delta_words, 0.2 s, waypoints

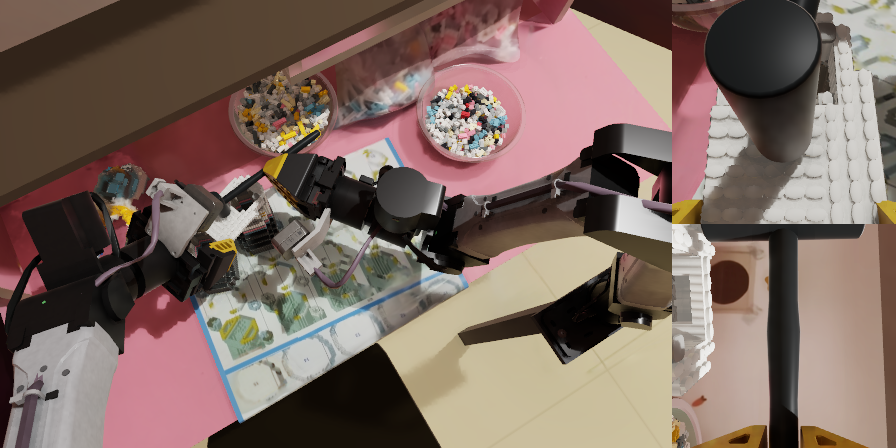R -79 573 238, -92 3 39, -3 -100 1, 10. L -167 607 169, 46 69 56, 77 1 -63, 55. Camera 728, 0 96 28, 100 0 0

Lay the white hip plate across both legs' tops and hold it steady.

R right 10 up 20 away 6 tipleft 1 close 10 L right 1 down 3 near 2 tipnear 1 close 19
